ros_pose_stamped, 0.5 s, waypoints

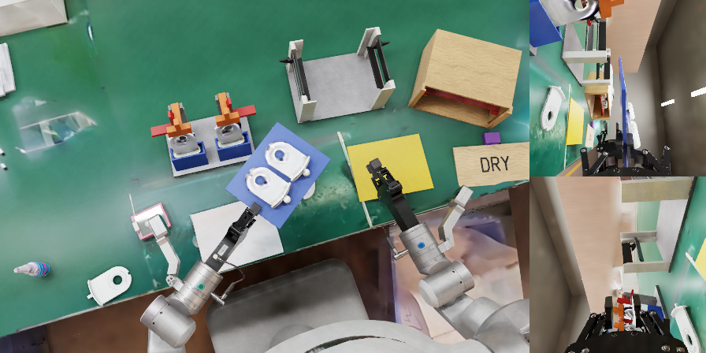R 324 -250 124, 99 14 0, 0 0 -100, 23. L 320 6 151, 56 -83 0, 1 0 100, 4. Camera 173 37 1036, 22 -8 -97, -33 -94 0
right_pose: {position: {x: 0.3243, y: -0.2497, z: 0.1242}, orientation: {x: -0.536, y: 0.464, z: -0.462, w: 0.533}}
right_gripper: {position: 0.0234}
left_pose: {position: {x: 0.3198, y: 0.0058, z: 0.1510}, orientation: {x: 0.677, y: 0.211, z: 0.203, w: 0.675}}
left_gripper: {position: 0.0039}

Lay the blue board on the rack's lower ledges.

right_pose: {position: {x: 0.3067, y: -0.1850, z: 0.1368}, orientation: {x: -0.586, y: 0.408, z: -0.397, w: 0.576}}
right_gripper: {position: 0.0243}
left_pose: {position: {x: 0.3198, y: 0.0057, z: 0.1510}, orientation: {x: 0.676, y: 0.211, z: 0.204, w: 0.676}}
left_gripper: {position: 0.0000}
